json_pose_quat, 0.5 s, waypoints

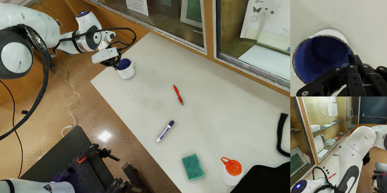R 568 410 86, -4 1 -100, -85 53 4, 6. Camera 388 -391 714, 18 61 -78, 70 -63 -33
{"arm": {"position": [0.568, 0.410, 0.086], "rotation": [0.015, 0.485, -0.874, -0.014], "gripper": 0.006}}

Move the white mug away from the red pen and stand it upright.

{"arm": {"position": [0.579, 0.410, 0.080], "rotation": [0.000, 0.501, -0.866, -0.001], "gripper": 0.003}}
